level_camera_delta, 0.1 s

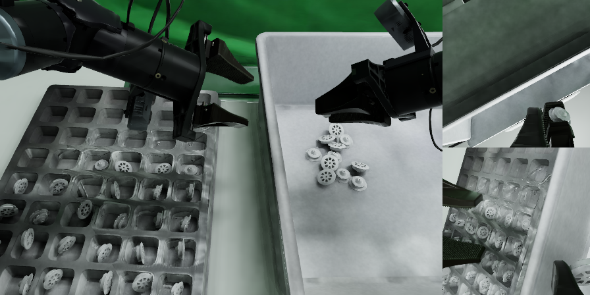R 145 349 377, -73 62 28, 68 68 27, 27. L 25 337 380, 80 57 18, 12 -45 88, 53. Camera 509, 1 75 66, 100 -1 0

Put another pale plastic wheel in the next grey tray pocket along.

R484483505510496507477 L538488502509508492501
